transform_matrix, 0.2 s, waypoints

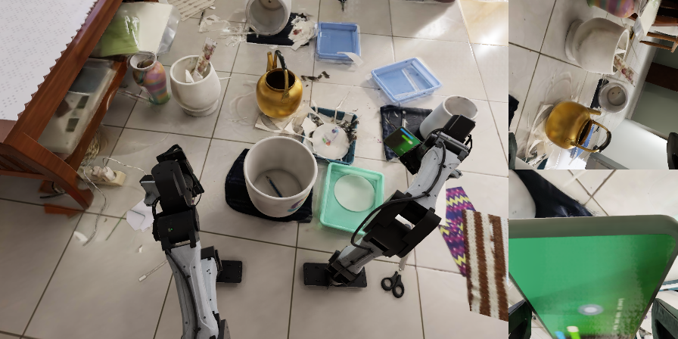R 349 -452 213, 50 -21 -84, -48 74 -48, 80. L 234 258 324, 87 19 -45, 39 27 88, 97. Camera -129 41 971, 47 3 -88, 3 -100 -2
right matrix: -0.719 -0.481 0.503 0.349 -0.642 0.736 -0.215 -0.452 -0.267 -0.477 -0.837 0.213; gripper: 0.080
left matrix: -0.293 0.395 0.871 0.234 0.942 0.273 0.193 0.258 -0.162 0.877 -0.452 0.324; gripper: 0.097

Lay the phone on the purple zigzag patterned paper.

right matrix: -0.881 -0.259 0.396 0.288 -0.341 0.928 -0.151 -0.557 -0.328 -0.268 -0.906 0.158; gripper: 0.039
left matrix: -0.283 0.401 0.871 0.235 0.944 0.275 0.180 0.258 -0.168 0.874 -0.457 0.321; gripper: 0.098
